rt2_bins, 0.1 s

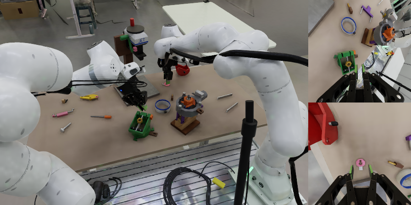R 648 -153 35, -1 1 -100, -100 6 1, 54. L 315 74 159, -17 -46 -87, -59 -66 46, 18. Camera -397 231 834, 72 -21 -66, -28 -96 0

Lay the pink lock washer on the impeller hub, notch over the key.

0 128 128 126 128 128 128 94 128 128 128 128 128 128 203
